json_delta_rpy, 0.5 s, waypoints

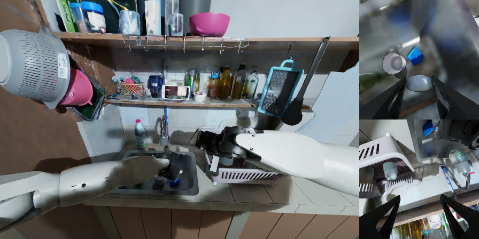R 567 -66 418, 76 6 -64, 14 95 26, 89. L 642 101 146, 42 -18 -89, -42 -91 -2, 58. Base. Camera 145 59 742, 90 0 -44, 1 -100 1

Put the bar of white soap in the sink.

{"right": {"position": {"x": 0.1, "y": 0.2, "z": -0.5}, "rotation": {"roll": 0.3, "pitch": 0.6, "yaw": 0.4}, "grip": 1.00}, "left": {"position": {"x": 14.0, "y": -30.1, "z": -60.5}, "rotation": {"roll": 0.4, "pitch": 2.0, "yaw": -1.2}, "grip": 0.53}}
